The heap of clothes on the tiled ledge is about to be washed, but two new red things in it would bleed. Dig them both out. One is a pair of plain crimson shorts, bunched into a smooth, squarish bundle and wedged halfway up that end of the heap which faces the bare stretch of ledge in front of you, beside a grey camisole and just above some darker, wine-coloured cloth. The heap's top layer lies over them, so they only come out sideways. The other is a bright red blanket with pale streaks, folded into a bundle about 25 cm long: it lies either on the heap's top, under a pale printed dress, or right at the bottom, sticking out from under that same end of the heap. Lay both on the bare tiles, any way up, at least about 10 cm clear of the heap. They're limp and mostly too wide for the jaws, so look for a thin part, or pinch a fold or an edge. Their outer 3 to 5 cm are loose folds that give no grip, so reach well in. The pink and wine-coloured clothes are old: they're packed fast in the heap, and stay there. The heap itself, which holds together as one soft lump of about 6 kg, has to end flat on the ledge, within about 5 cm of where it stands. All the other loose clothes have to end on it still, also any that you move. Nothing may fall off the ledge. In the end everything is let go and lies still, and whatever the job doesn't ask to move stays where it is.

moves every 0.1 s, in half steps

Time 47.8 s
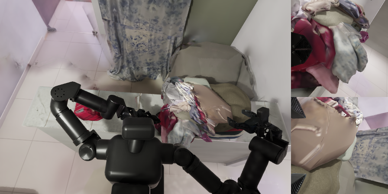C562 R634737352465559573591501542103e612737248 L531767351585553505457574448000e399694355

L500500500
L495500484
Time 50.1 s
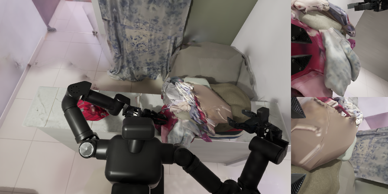C562 R634737352465559573591501542103e612737248 L544771352595529490469583453024e406712365

L506498498e500510502
L502498500500500498476
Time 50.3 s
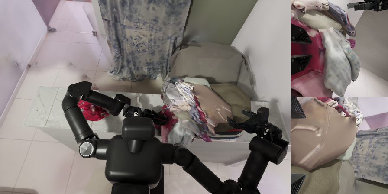C562 R634737352465559573591501542103e612737248 L544771352595529490469583453020e406713365

L502498500500500498476
L502498498500500500483
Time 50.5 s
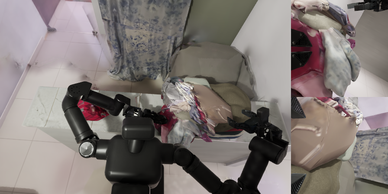C562 R634737352465559573591501542103e612737248 L544771352595529490470583453010e406713365

L502496498500500500491
L502498498500500500491
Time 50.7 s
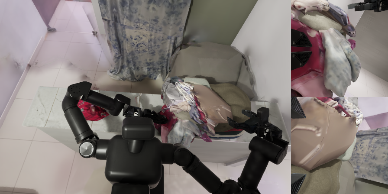C562 R634737352465559573591501542103e612737248 L544771352595529490470583453010e406713365

L500500498500500500491
L500500498
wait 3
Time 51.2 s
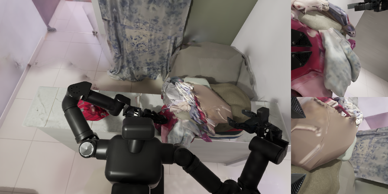C562 R634737352465559573591501542103e612737248 L544771352595529490470583453010e406713365

hold
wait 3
L496498500
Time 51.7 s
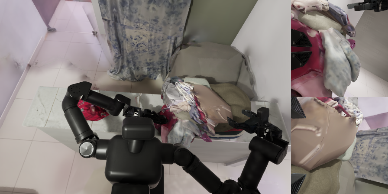C562 R634737352465559573591501542103e612737248 L544771351595529490470583453009e406713365

L490496498
L486496501
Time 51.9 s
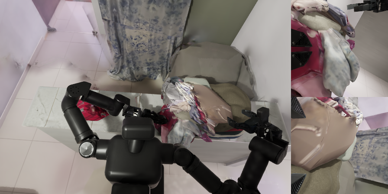C562 R634737352465559573591501542103e612737248 L543770351595529490470583453009e405713364

L484498501
L484498503
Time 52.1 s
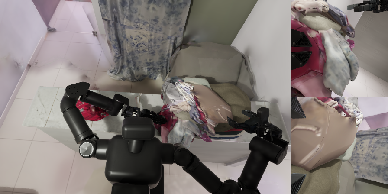C562 R634737352465559573591501542103e612737248 L542770351595529490470583453009e403713364

L484498503
L482498503
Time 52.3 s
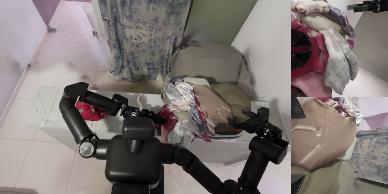C562 R634737352465559573591501542103e612737248 L540770351595529490470583453009e402713363

L482496503
L478494503
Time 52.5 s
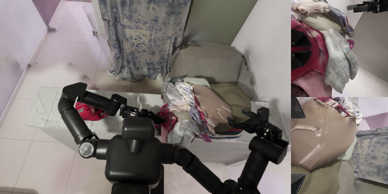C562 R634737352465559573591501542103e612737248 L539769351595529490470583453009e400712362

L476494501
L474494503
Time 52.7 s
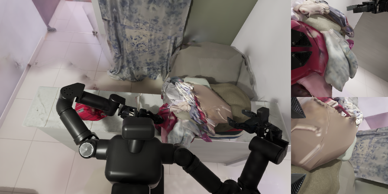C562 R634737352465559573591501542103e612737248 L536768351595529490470583453009e398712360

L474494503
L474494503
